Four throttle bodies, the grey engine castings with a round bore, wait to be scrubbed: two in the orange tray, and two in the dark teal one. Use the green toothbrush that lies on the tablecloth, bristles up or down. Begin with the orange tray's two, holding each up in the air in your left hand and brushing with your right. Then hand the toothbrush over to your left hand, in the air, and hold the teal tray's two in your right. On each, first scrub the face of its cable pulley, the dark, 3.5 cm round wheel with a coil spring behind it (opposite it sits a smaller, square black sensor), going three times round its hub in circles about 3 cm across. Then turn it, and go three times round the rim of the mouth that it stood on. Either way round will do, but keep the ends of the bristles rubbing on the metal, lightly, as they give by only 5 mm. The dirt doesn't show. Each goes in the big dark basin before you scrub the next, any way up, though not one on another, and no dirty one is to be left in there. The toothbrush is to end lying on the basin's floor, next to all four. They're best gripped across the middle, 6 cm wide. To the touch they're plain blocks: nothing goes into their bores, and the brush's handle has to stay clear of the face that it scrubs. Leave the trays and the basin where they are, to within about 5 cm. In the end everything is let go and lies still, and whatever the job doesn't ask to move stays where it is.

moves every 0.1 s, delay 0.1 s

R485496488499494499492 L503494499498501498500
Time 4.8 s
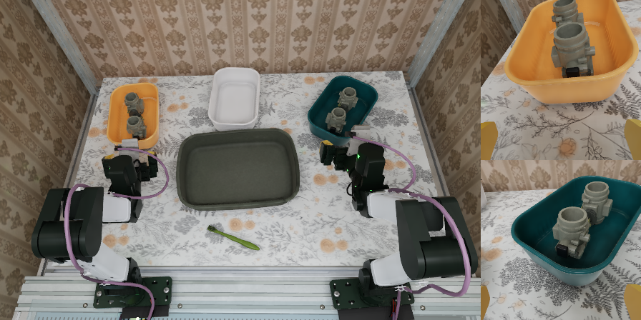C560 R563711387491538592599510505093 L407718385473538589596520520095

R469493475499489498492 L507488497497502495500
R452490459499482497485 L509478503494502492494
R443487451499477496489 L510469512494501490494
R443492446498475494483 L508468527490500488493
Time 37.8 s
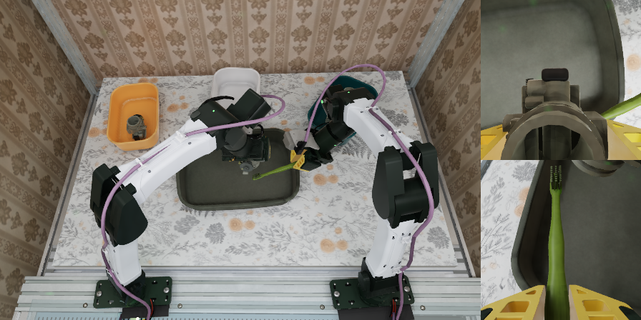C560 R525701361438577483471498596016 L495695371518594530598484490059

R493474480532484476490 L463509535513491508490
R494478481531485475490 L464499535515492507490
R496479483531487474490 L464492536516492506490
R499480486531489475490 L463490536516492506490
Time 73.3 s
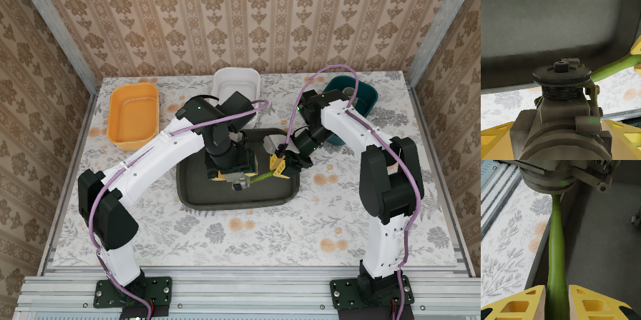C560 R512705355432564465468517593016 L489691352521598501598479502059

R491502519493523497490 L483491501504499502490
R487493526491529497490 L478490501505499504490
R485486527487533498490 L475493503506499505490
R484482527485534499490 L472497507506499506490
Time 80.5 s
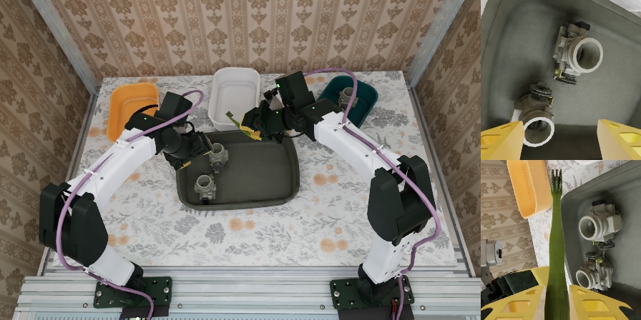C560 R491685383424559525554580474016 L459699376533588533579455542050

R483462526496524512490 L512459528504480461493
R482461527496524513490 L512456529505480461493
R483462526496525513490 L511452531506480460500
R483462526496525514490 L511449532506481460500
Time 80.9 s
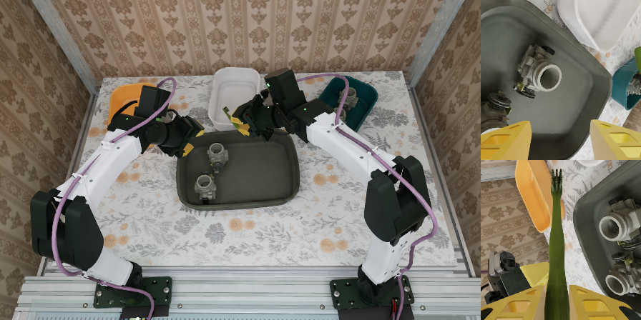C560 R486682386425557532543580458016 L458693384547576544553435555042

R484461525496526514490 L509446534506481459500
R486461525496525515490 L510447533506483461500
R487461525497524514490 L511448531507485463500
R491464523500521513490 L516453526507490469500
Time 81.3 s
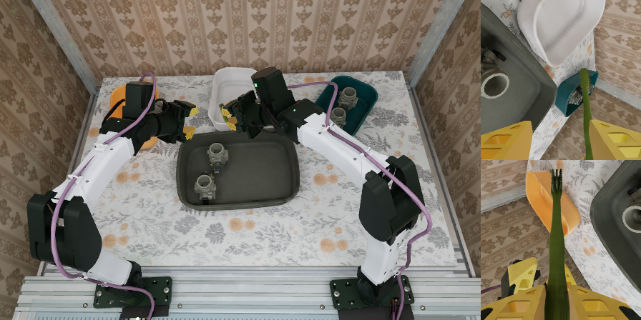C560 R480677388427555541525577441016 L459683394558556560513422561042

R494466521502517511490 L520460522506493475500
R497469518504513509490 L521470516505497482500
R499471518506510507490 L521480512504500488500
R499471516507508506490 L518487508503502492500
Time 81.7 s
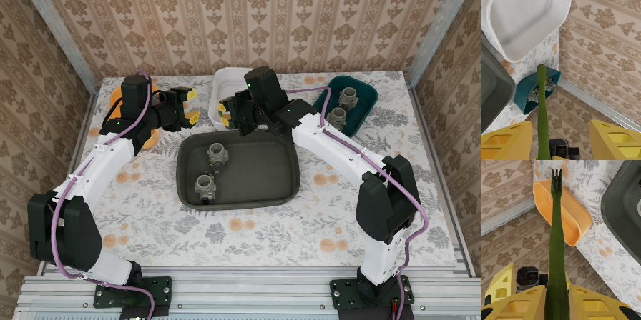C560 R479677389429554545517575436016 L461677398560545566497419559042

R499472515508506505490 L514490506503502495500
R499471514508505505490 L510489506503502496500
R499472514508504505490 L509489505504502496500
R499476511508504504490 L509490505504502497500
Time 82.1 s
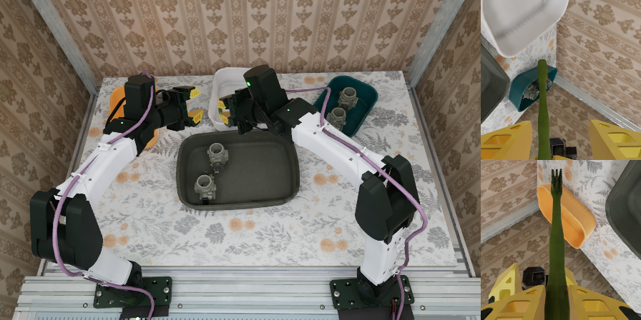C560 R479673391429552548514577438016 L462678398561545565496420559042

R500485508505503503490 L509490505504502497500
R501493504503502501490 L508491504503502497500
R500496501 L506492503502502498500
R500497500 L504492502502502498500
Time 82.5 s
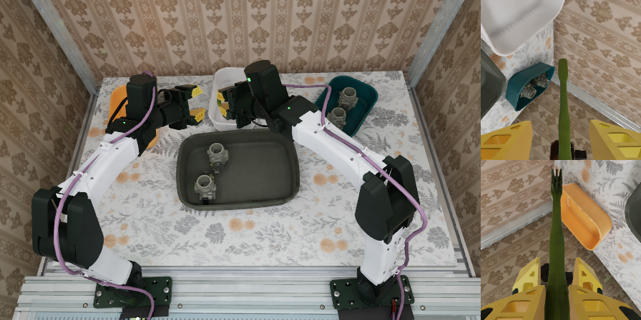C560 R479670393430548552511580441016 L464677400562543566494419558042

R500498499 L503492500
L502495499
L501498499
hold
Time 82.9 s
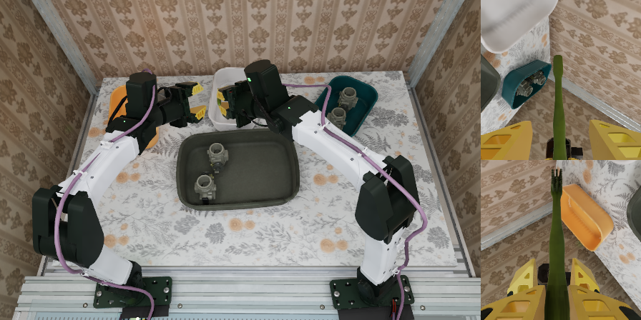C560 R479670393430548553510580441016 L464675400564541566494418557042

hold
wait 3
L506503503
L513505505500501499500
L520507508
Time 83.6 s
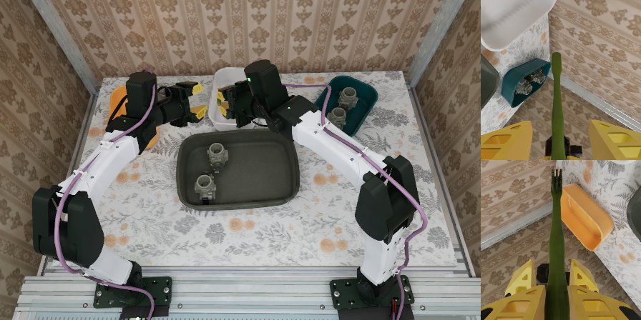C560 R479670393430548553510580441016 L466675400565540565494418557042

L523508510500500499500
L520505511
L517501512501497499500
L510500511502496500500
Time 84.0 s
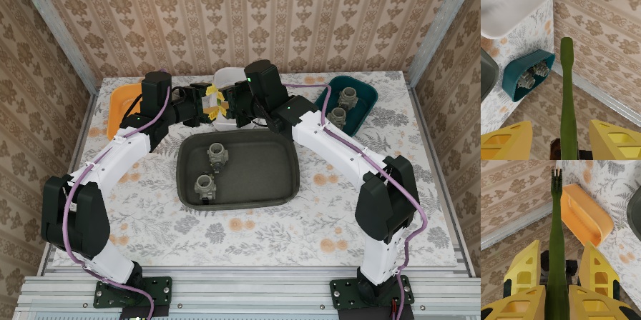C560 R479670393430548553510580441016 L476678402569540561495419558042

L506500510502496500500
L501501508501496501500
L499501507501496501500
L497501506501496501500
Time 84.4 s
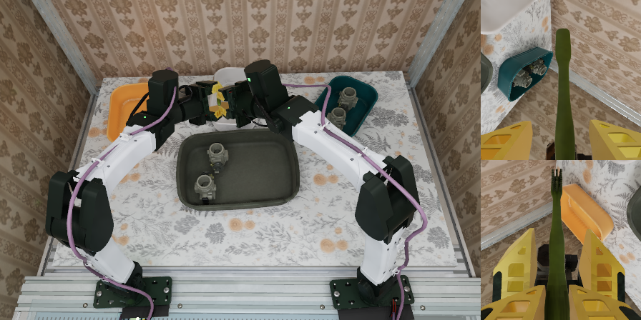C560 R479670393430548553510580441016 L477678403569539561495419558042

L497502505501496501500
L497502505501496501500
L497503505501496501500
L498503504500497501500
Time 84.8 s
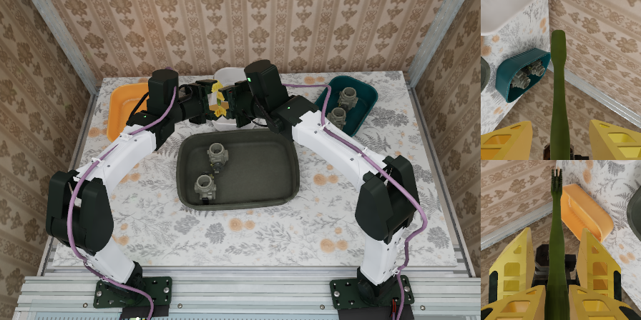C560 R479670393430548553510580441016 L477677404567538563494418557042

L498504502
L499504501
L500503500
L500502499
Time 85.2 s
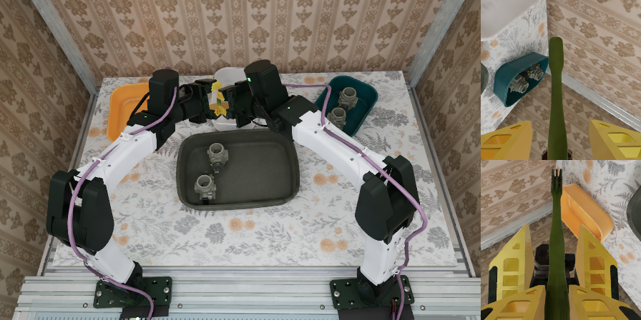C560 R479670393430548553510580441016 L476678404566539564493418557042

L500502499
hold
L500502499
L500502499
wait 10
L500502500500500501460
L500502500500500501460
